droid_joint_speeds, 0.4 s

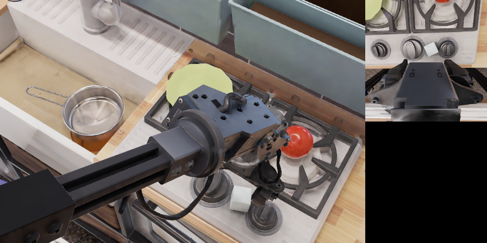R joints -16 -13 40 8 55 -19, 226 -49 97, 13 7 -99, -4 -100 -7, 56. Camera -11 -128 600, 45 29 -84, 54 -84 0

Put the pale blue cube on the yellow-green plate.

[0.06, 0.05, -0.03, -0.07, -0.03, 0.62, 0.29]
